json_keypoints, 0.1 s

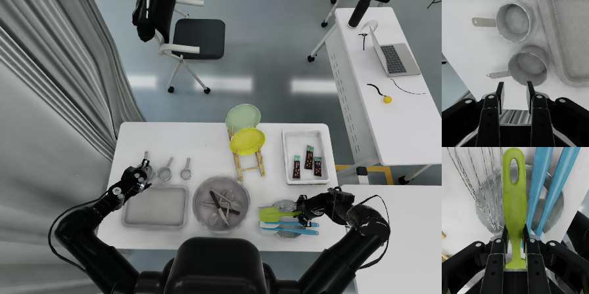R 290 -327 104, -1 26 -97, -100 -5 0, 22. L 443 358 166, 45 14 -88, -85 37 -37, 30. Camera 75 -9 1268, 41 2 -91, 4 -100 -1
{"right": {"points": [290.9, -358.0, 220.3, 310.7, -325.9, 104.5, 269.1, -327.8, 104.3]}, "left": {"points": [388.6, 341.4, 271.9, 421.2, 367.5, 156.6, 464.0, 348.9, 175.5]}}

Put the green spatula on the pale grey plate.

{"right": {"points": [285.1, -378.0, 189.2, 294.0, -346.1, 73.4, 274.0, -346.9, 73.4]}, "left": {"points": [388.5, 341.1, 271.9, 421.3, 367.2, 156.7, 463.7, 348.7, 175.4]}}
